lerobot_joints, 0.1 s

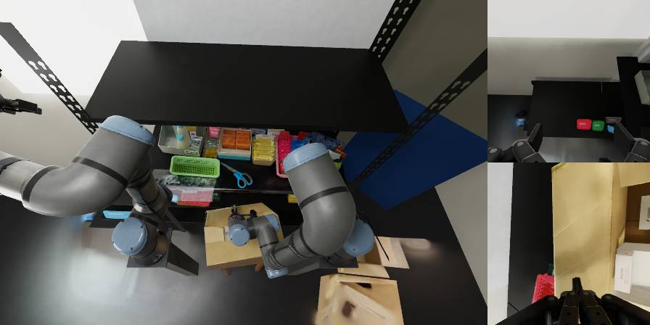R joints 14 -120 -137 -16 58 186, 173 43 -83, 53 8 -84, -83 -13 -54, 0. L joints -17 -81 -91 -89 63 71, 377 765 414, 48 0 -88, 0 -100 0, 88. Camera -174 17 1015, 51 -2 -86, 0 -100 2
{"right_j1.pos": 14.2, "right_j2.pos": -119.9, "right_j3.pos": -137.0, "right_j4.pos": -16.4, "right_j5.pos": 57.7, "right_j6.pos": 185.9, "right_grip.pos": 0, "left_j1.pos": -16.9, "left_j2.pos": -80.9, "left_j3.pos": -91.4, "left_j4.pos": -88.9, "left_j5.pos": 62.7, "left_j6.pos": 70.9, "left_grip.pos": 100}

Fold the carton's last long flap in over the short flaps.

{"right_j1.pos": 8.6, "right_j2.pos": -116.2, "right_j3.pos": -138.1, "right_j4.pos": -15.3, "right_j5.pos": 56.8, "right_j6.pos": 179.2, "right_grip.pos": 0, "left_j1.pos": -16.9, "left_j2.pos": -80.9, "left_j3.pos": -91.4, "left_j4.pos": -88.9, "left_j5.pos": 62.7, "left_j6.pos": 70.9, "left_grip.pos": 100}
